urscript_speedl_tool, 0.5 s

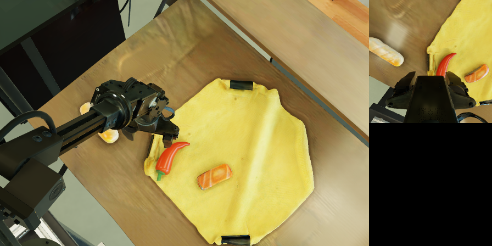R -59 742 273, 0 100 2, 98 0 -21, 55. Camera 824, 0 93 37, 100 0 0

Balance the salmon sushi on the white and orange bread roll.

speedl(in_tool([-0.025, 0.105, -0.001, -0.01, -0.01, 0.74]), a=5)
rq_move(0)
